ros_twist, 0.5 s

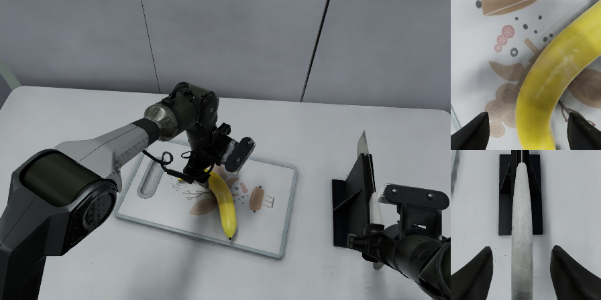R 257 -224 159, 53 -5 -84, -6 -100 2, 43. L 415 77 58, 2 -10 -99, -89 45 -7, 61. Camera 18 8 710, 57 6 -82, 10 -99 0

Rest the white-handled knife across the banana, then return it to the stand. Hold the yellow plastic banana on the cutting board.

right_twist: {linear: {x: 0.027, y: 0.000, z: -0.045}, angular: {x: -0.01, y: 0.02, z: -0.01}}
right_gripper: {position: 0.042}
left_twist: {linear: {x: -0.004, y: -0.002, z: -0.050}, angular: {x: 0.02, y: 0.00, z: -0.02}}
left_gripper: {position: 0.060}
